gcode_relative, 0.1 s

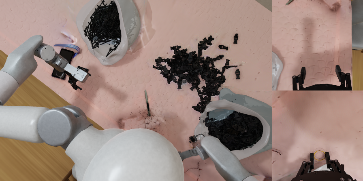R 257 -189 15, 0 0 -100, 37 93 1, 26. L 133 402 130, 9 -49 -86, -98 -20 1, 70. Camera 110 56 1194, 14 12 -98, 66 -75 0

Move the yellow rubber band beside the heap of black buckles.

T1 G91 G1 X-0.9 Y6.0 Z8.2 A0.1 B0.1 C-0.4 S22.9
T2 G91 G1 X0.0 Y0.0 Z0.0 A0.0 B0.0 C0.0 S70.4
